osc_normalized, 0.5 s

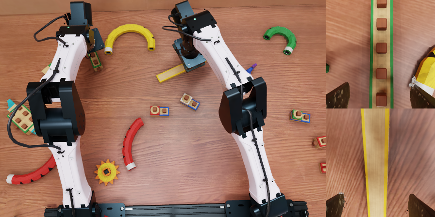R 489 -55 75, 13 5 -99, -90 -41 -14, 61. L 561 286 80, 46 19 -87, 38 -93 -1, 58. Camera 19 24 908, 34 1 -94, -2 -100 -1

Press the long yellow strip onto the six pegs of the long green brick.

[0.004, -0.002, -0.266, -0.022, 0.049, 0.001, -0.33, 0.145, 0.042, -0.130, 0.000, -0.050, 0.002, -0.24]
